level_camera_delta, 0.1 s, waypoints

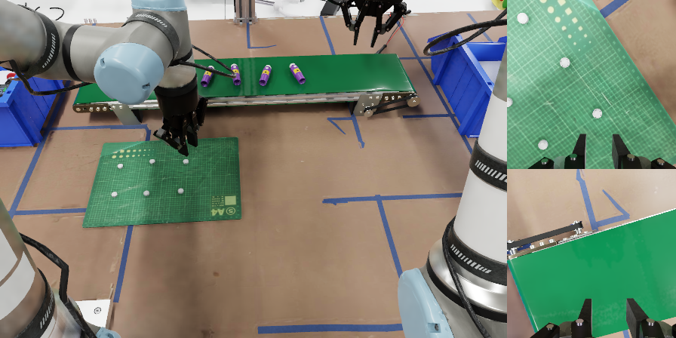R 244 468 771, 0 100 1, -97 0 23, 33. L -139 569 543, 0 100 0, 53 0 85, 26. Camera 631, 0 76 65, 100 1 0

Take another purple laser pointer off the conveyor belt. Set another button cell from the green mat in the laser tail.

R390512516500456500499 L500500500499500499501
